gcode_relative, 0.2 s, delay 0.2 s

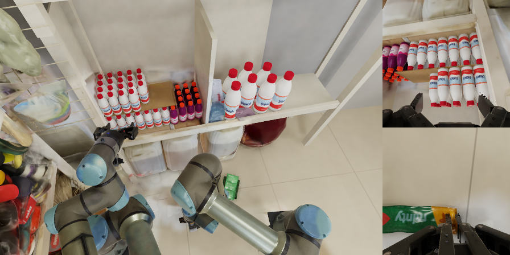R 138 44 21, -1 0 -100, -19 98 0, 9. L 372 300 744, 85 -1 -52, 3 100 1, 87. Camera -131 47 1477, 54 -3 -84, -5 -100 0

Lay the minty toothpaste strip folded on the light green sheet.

T1 G91 G1 X0.8 Y-4.3 Z26.2 A0.0 B0.0 C0.0 S0.0
